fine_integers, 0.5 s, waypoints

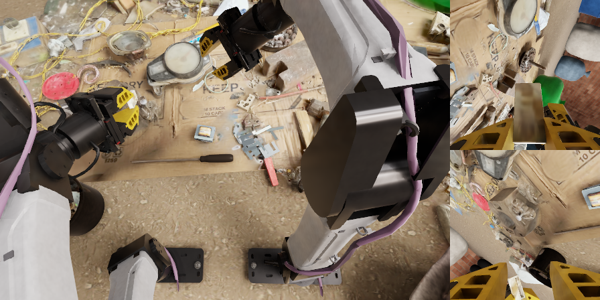R 381 26 223, 10 68 -73, -62 -53 -58, 33. L 281 176 225, 82 -39 -43, 51 12 85, 20. Camera 38 -9 573, 39 2 -92, 1 -100 -2
38072,2575,22347,-22446,8396,2033,3296,28067,17644,22504,15246,13667,4971,2046

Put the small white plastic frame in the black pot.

36394,-1867,21678,-24981,7593,1071,3300,23406,23628,20600,18289,15006,9147,1465
